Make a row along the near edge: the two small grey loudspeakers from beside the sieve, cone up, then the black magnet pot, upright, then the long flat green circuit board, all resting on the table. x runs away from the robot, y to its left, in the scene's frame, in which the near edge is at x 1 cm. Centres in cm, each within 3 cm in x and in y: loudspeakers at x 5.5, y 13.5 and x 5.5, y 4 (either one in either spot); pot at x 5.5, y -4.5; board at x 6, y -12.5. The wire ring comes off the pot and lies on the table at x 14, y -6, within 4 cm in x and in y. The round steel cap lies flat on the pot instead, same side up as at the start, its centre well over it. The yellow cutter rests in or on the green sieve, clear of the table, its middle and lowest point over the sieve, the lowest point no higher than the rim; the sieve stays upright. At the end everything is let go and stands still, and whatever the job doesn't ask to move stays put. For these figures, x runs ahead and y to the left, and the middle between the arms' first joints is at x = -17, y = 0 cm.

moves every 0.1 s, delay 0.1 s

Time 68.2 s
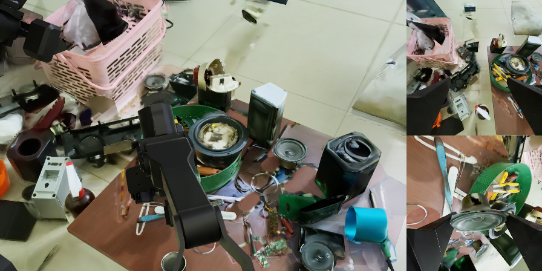C545 R480665382507585553473451583069 L424605416538567563585502448086

R454513488498468480490
R456512486498469480490
R459510486499471481490
R462510485500473482490
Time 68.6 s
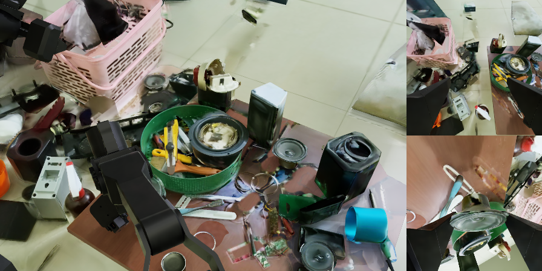C545 R462670376506584554428466561069 L424605416538567563585502448086

R464509485500474484490
R469508485500477486490
R473507486500480487490
R478506487501483489490
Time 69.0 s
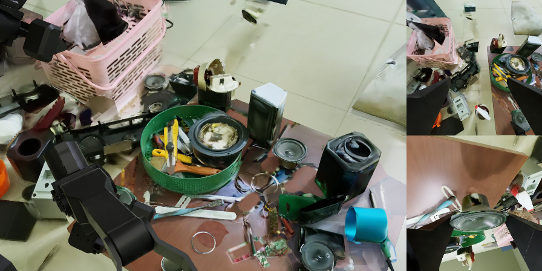C545 R448674369504583555405486529068 L424605416538567563585502448086

R482505489500486491490
R488504492500490493490
R493502496500494496490
R497501498
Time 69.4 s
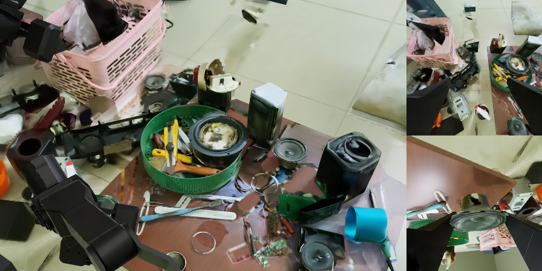C545 R443676366504583556401495515068 L424605416538567563585502448086

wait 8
R501502500
R500503501
R500504500
R500505500
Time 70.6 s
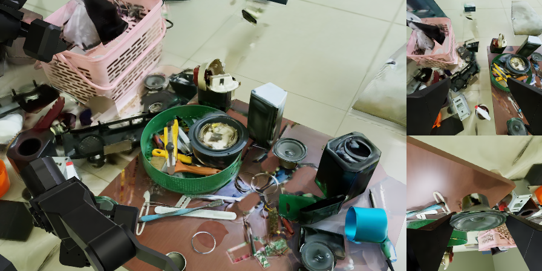C545 R443677366504583556401495514068 L424605416538568563585502448086

R500505500
R500504500
R500504500
R500505500
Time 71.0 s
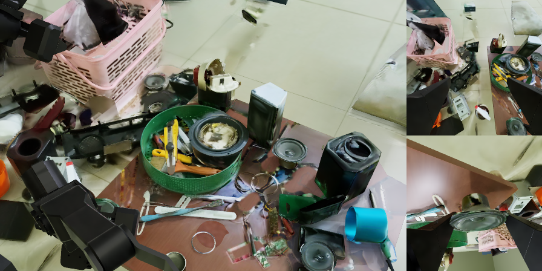C545 R443678366504583556401495514068 L424605416538567563585502448086

R500506500
R500505500
R500505500
R500505500
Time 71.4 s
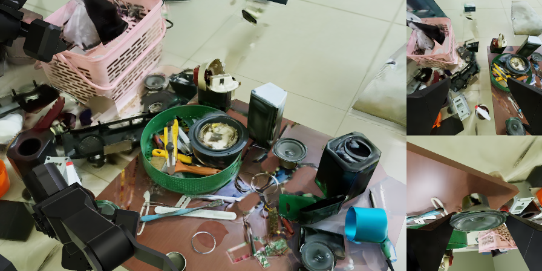C545 R443680366504583556401495514068 L424605416538567563585502448086

R499504500
R500504500
R500505500
R500504500
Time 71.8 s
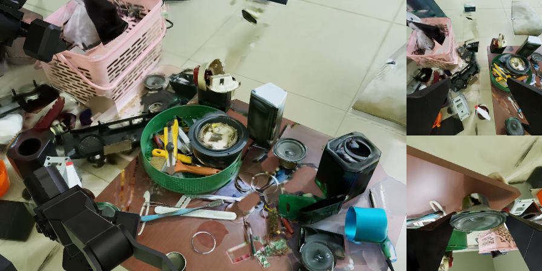C545 R443682366504583556401495514068 L424605416538567563585502448086

R500504500
R499504500
R500505500
R500505499
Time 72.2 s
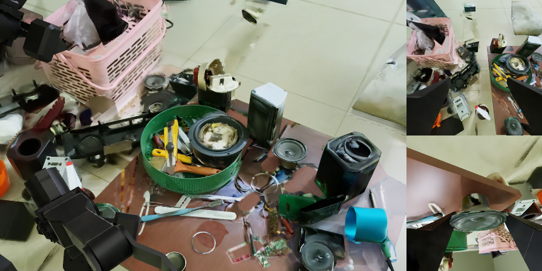C545 R442683366503582557401495514068 L424605416538567563585502448086

R500500500
R500500500500500500490
hold
hold
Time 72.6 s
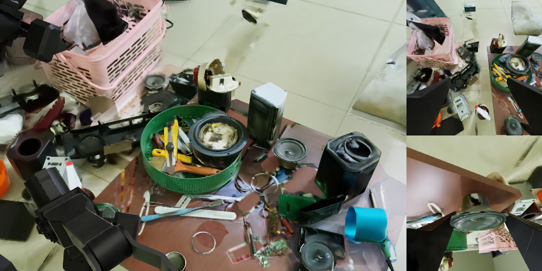C545 R442683366503582557401494514068 L424605416538567563585502448086

hold
hold
R500501499500500500519
R500501500500500500519
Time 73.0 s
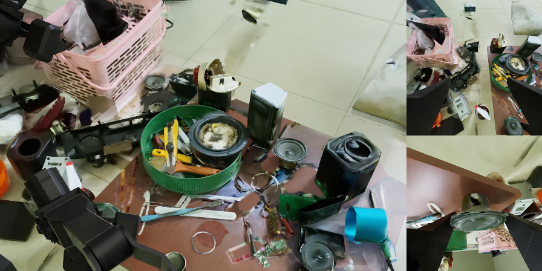C545 R442683366503582557401494514069 L424605416538568563585502448086

R500501500500500500517
hold
hold
hold
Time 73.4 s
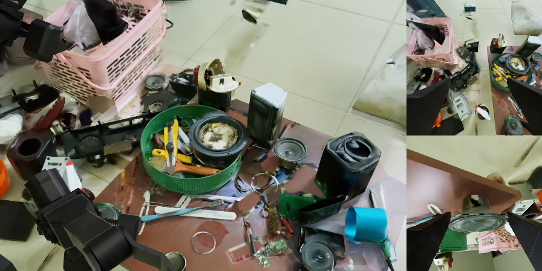C545 R442683366503582557401495514086 L424605416538568563585502448086

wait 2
R500485496
R500470492
R513465495499505506500
R527468501498511512500
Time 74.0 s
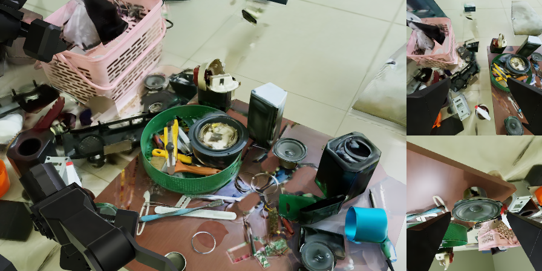C545 R443676365503582557401494515086 L424605416538568563585502448086

R536472503498514515500
R535471502498514516500
R535471502498514515500
R535471503498514515500
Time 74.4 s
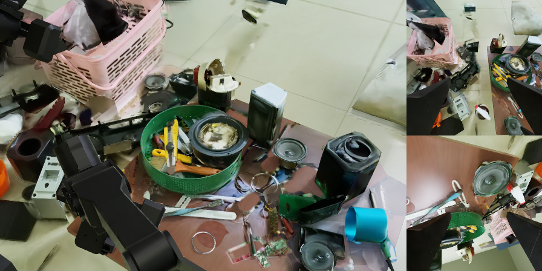C545 R456664366497583555409475533086 L424605416538567563585502448086

R535471503498513515500
R533471503498513516500
R534471502497513516500
R534471502498514515500
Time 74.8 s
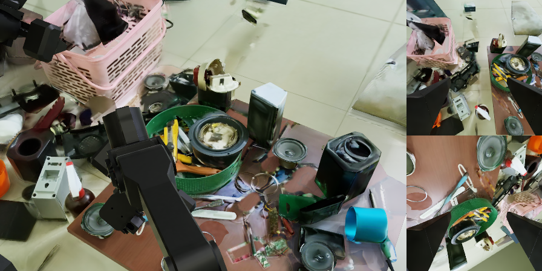C545 R471650368489583554427457553086 L424605416538567563585502448086

R521482502499509509500
R507494500499503503500
hold
hold
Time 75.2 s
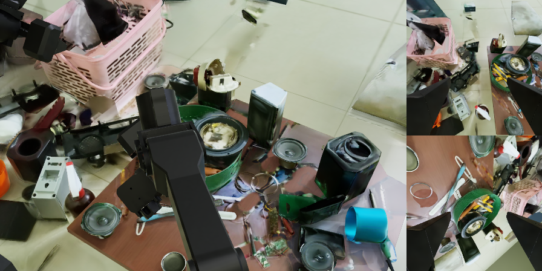C545 R476645369487583554435452559086 L424605416538567563585502448086

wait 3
R501501502500502501500
R503501505500505503500
R505502507499508504500
R508501510499511505500
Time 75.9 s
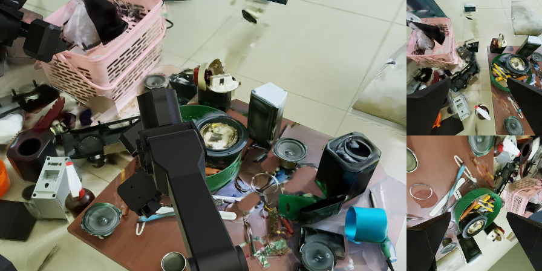C545 R477646370487583554438451561086 L424605416538567563585502448086

R509501512500514506500
R510502513500516507500
R512504516499518508500
R515505517499520508500
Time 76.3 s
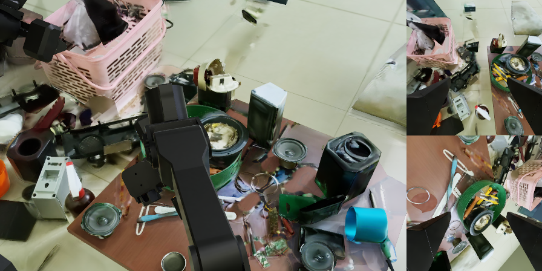C545 R480647375491583555456447572086 L424605416538567563585502448086

R517504518499522509500
R518505519500523510500
R519506520501524512500
R521507520501526512500
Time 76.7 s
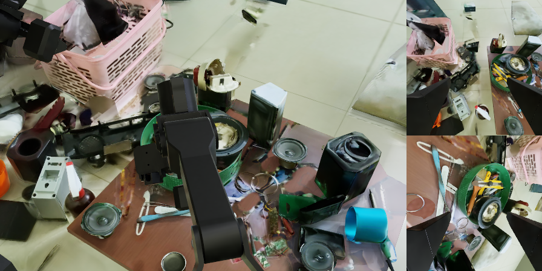C545 R488649383498582557492443582086 L424605416538567563585502448086

R522507521501527513500
R523507521502528513500
R524508520503529514500
R526509520503529514500
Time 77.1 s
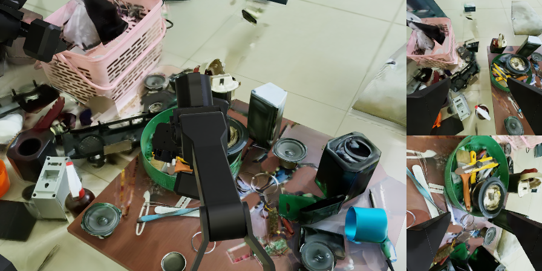C545 R496652391505582558528443577086 L424605416538567563585502448086

R527510519503529514500
R528510519504529513500
R529510518505529514500
R528510517506529514500
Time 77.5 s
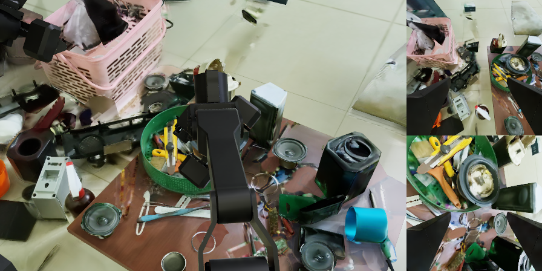C545 R507656399514580558566449555086 L424605416538567563585502448086

R529511517507529514500
R529511516507528513500
R529511514507528514500
R528510512508527513500
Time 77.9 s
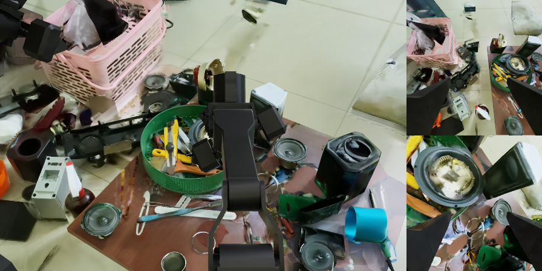C545 R519660406523579557590460519086 L424605416538567563585502448086

R528511511508526512500
R527510510508524511500
R525510509508523511500
R525511507507522510500
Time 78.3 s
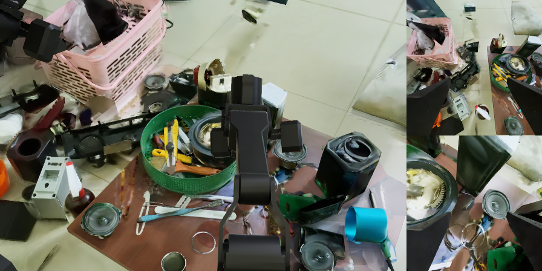C545 R531665409531577556595475483086 L424605416538567563585502448086

R524510507507520509500
R521509506507518508500
R519507504507516507500
R515506503506513506500
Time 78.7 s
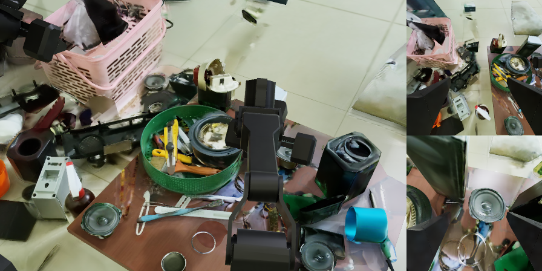C545 R540669412537576554589489455086 L424605416538567563585502448086

R512505503505511505500
R510505503504509504500
R509503502503507503500
R505502501502504502500
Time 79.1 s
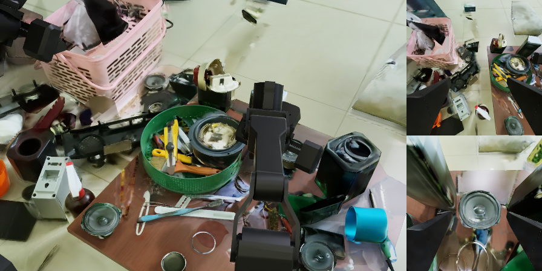C545 R545671412540575553582497442086 L424605416538567563585502448086

hold
hold
hold
hold
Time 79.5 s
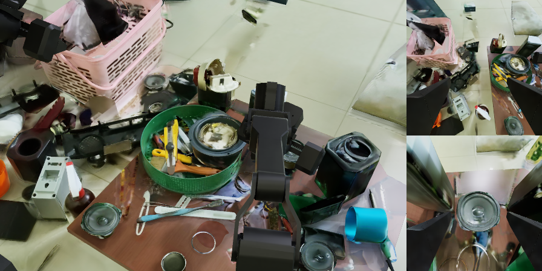C545 R546672412541574553580499440086 L424605416538567563585502448086

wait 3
R500503501
R502503502
R502505502
R501505501
R502504501
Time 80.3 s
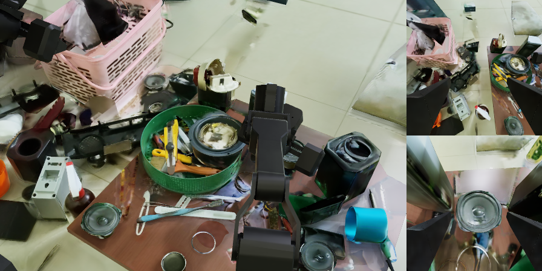C545 R547673413541574553580499440086 L424605416538567563585502448086

R501505501
R501504502
R500504502
R501504501
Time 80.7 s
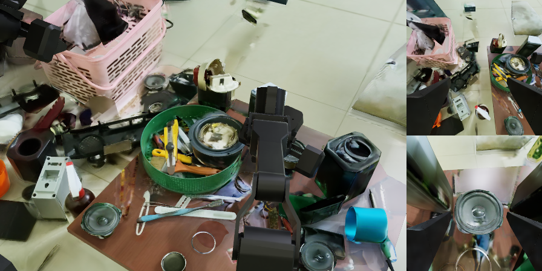C545 R547675413541574553580499440086 L424605416538568563585502448086

R501504502
R501504502
R502503502
R501503501
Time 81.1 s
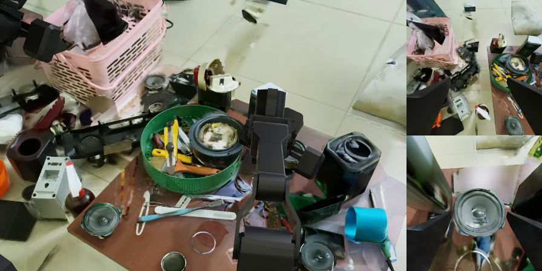C545 R547677414541574553580499440086 L424605416538568563585502448086

R501502501
hold
hold
hold
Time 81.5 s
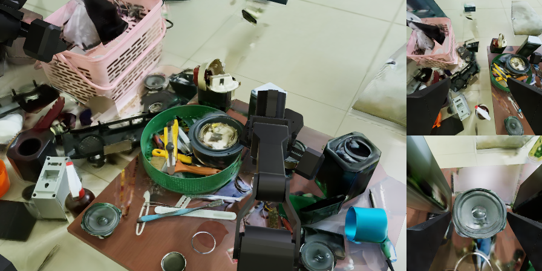C545 R548678414541574553580499440086 L424605416538568563585502448086

hold
R501500500500500500464
R501500500500500500464
R500500500500500500473
R500500500500500500474
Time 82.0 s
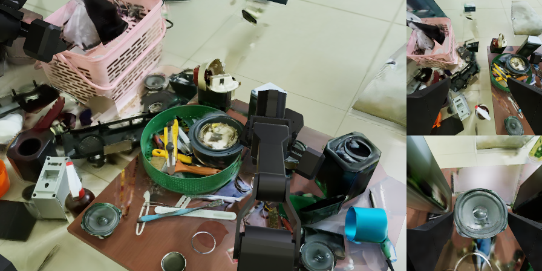C545 R548678414541574553580499440076 L424605416538568563585502448086

R500500500500500500474
hold
R500482497
R498465494
R489456479500493500490
R482458466501486500490
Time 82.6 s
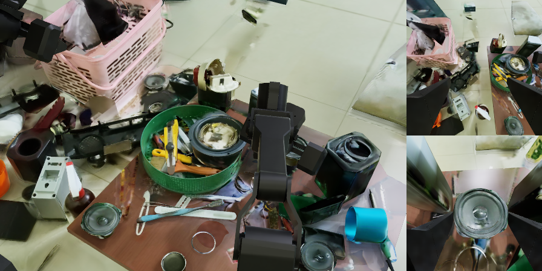C545 R547667410540575553581499442076 L424605416538568563585502448086

R478464458501482500490
R478463457501483500490
R478462457501483500490
R478463457500483500490
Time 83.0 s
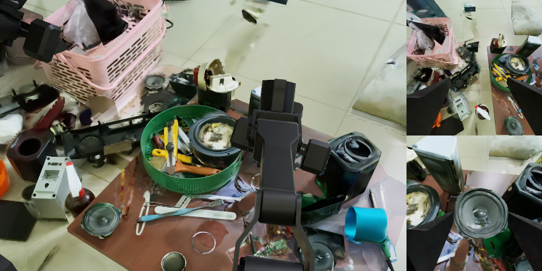C545 R539654396526575561592500461076 L424605416538568563585502448086

R477463457500483500490
R478463457500483499490
R487477475501489500490
R496491492501496500490
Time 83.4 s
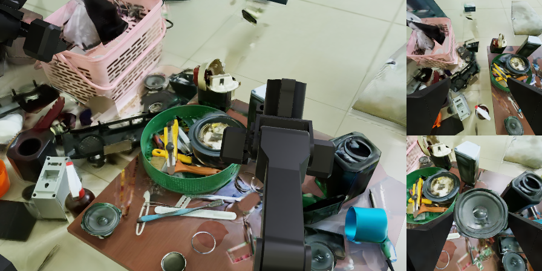C545 R530640381512575566598500482076 L424605416538567563585502448086

hold
hold
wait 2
R494501501501499500490
R477511501500495500490
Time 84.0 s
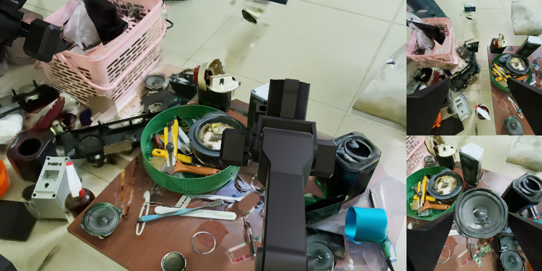C545 R529639380510574566599500485076 L424605416538567563585502448086

R457521501500490500490
R438530497500485500490
R424538490500481500490
R418542480500479500490
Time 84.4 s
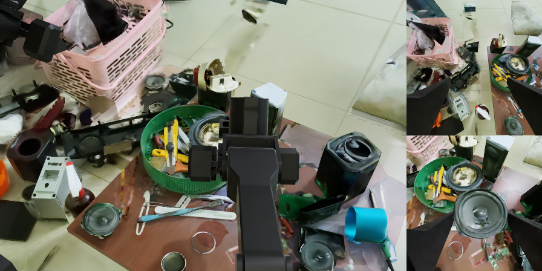C545 R510648379500574567600500500076 L424605416538567563585502448086

R417544470500479500490
R424541462500479500490
R434537458500480500490
R448532459500483500490
